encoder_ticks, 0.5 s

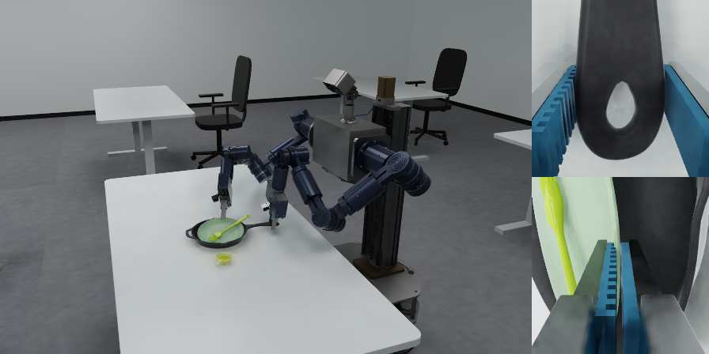R joints 150 -88 39 76 58 -64 -101, 606 -53 51, 32 70 -64, -27 -58 -77, 2. L joints -133 -109 152 -97 -36 116 -75, 435 56 34, 6 -19 -98, -16 -97 18, 33. Torso joints 382. Base. Head 0 48. Camera 1110 1622 859, -36 -87 -34, -92 38 0
3754,1051,2488,2915,2709,1325,897,2,534,811,3780,948,1642,3366,1198,33,382,0,0,2048,2048,2594

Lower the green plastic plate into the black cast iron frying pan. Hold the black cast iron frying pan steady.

3759,1046,2488,2911,2709,1323,898,27,534,811,3780,948,1642,3366,1198,0,382,0,0,2048,2048,2593
